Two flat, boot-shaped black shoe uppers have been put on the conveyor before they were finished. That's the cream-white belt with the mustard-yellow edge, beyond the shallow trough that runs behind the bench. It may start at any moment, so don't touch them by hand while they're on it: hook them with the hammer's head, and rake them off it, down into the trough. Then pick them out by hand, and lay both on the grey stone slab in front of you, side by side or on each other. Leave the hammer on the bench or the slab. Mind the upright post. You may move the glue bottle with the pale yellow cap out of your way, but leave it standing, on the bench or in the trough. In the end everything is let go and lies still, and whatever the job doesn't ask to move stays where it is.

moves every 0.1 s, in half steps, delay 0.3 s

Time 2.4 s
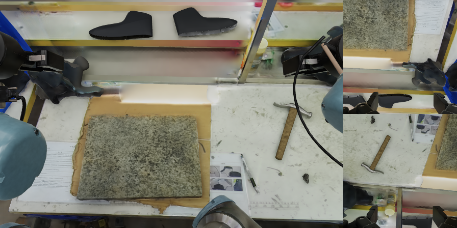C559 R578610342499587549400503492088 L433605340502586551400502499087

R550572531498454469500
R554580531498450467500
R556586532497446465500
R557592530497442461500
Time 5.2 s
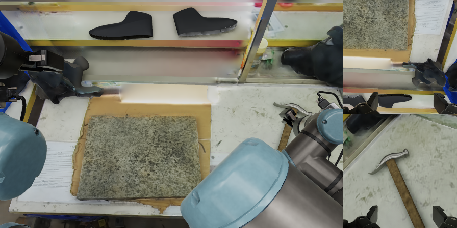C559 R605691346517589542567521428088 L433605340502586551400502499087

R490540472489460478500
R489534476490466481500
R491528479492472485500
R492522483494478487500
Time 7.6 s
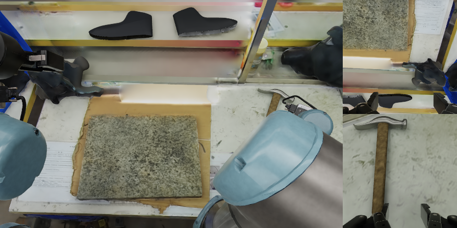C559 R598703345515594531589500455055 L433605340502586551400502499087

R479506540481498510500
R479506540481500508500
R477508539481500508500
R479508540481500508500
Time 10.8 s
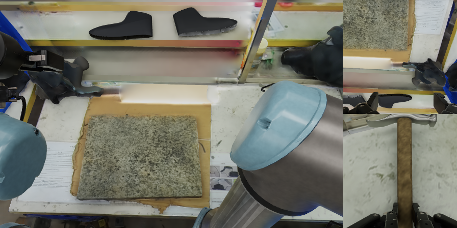C559 R592707360523592532590492458025 L433605340502586551400502499087

hold
hold
hold
hold
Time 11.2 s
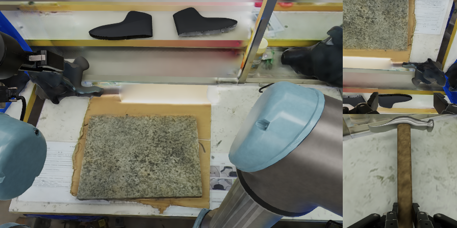C559 R591706360527590535590490458025 L433605340502586551400502499087

hold
hold
hold
hold
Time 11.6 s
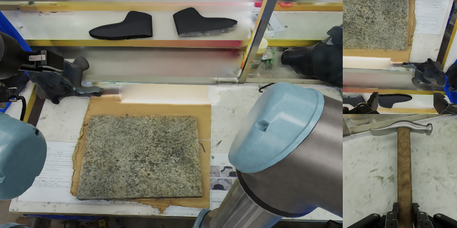C559 R591705360527590535590490458025 L433605340502586551400502499087

hold
hold
R500492500495498489490
R500482502489496478490
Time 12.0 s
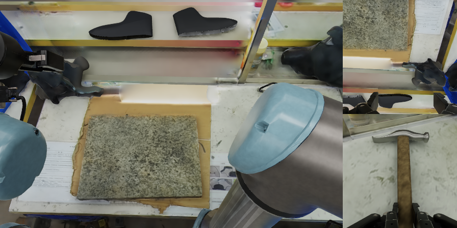C559 R592705360527590535590490458025 L433605340502586551400502499087

R497472506482494467490
R497464508477492459490
R495458509476492454490
R494456511474490452490
R492456513472490452490
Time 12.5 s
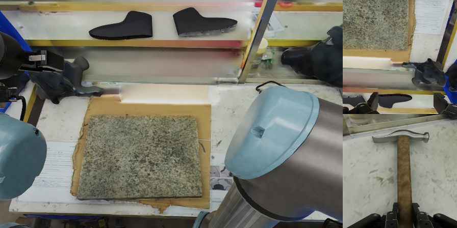C559 R592703361533589532590482460025 L433605340502586551400502499087

R490456513472490452490
R488456515472490452490
R486458514472490452490
R486458516472490452490
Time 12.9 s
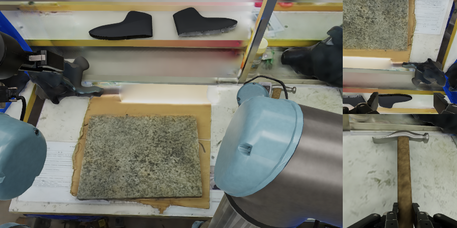C559 R591698362548584525585461466025 L433605340502586551400502499087

R484460518472490452490
R482460518472490452490
R479460519472490452490
R478460515474490456490
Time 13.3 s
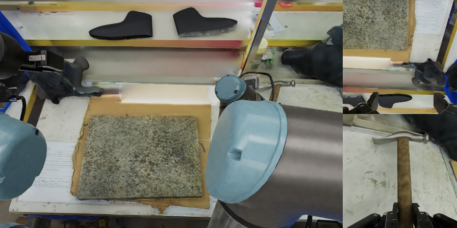C559 R590693364563575517577441475025 L433605340502586551400502499087

R476460511475490458490
R477462503479492463490
R476462497482492467490
R477462493486494470490
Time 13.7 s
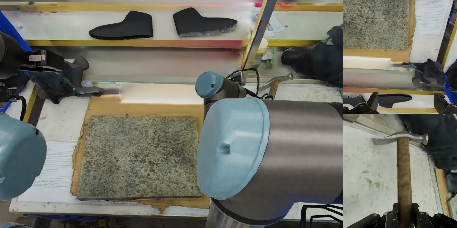C559 R588688366576563512565425486025 L433605340502586551400502499087

R475462489487494474490
R481472491490496481490
R487482494494496487490
R492488497497498492490
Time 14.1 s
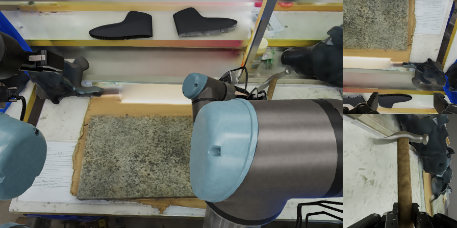C559 R585684365584553510554416494025 L433605340502586551400502499087

R496492497
R498496500
hold
hold
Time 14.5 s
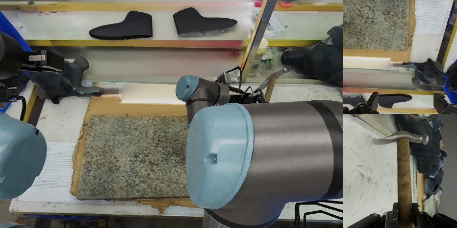C559 R583681365587548510548412498025 L433605340502586551400502499087

hold
hold
hold
hold
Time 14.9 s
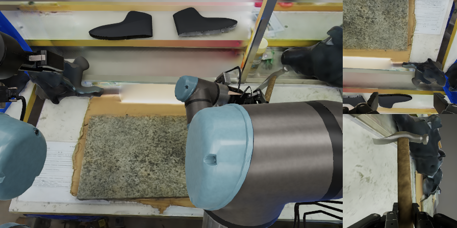C559 R583681365588547510547412498025 L433605340502586551400502499087

R464478481498490500490
R392428433497468494490
R330388379494446487490
R347398387493450489490
R362408383495452489490
R412440416497468492490
